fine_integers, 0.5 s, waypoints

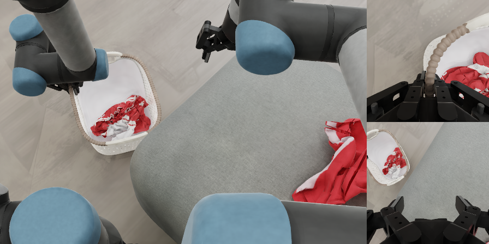R 443 283 155, -1 17 -99, 57 -81 -14, 85. L 289 722 -224, 14 -11 -98, 76 -62 17, 7. Camera 10 -2 812, 36 34 -87, 69 -73 0
44328,28304,15527,-28430,-8951,-657,8480,28867,72220,-22365,26937,12815,1185,708

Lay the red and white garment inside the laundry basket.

44323,28028,15794,-28460,-8894,-692,8500,28640,72381,-26153,26855,12760,1098,0
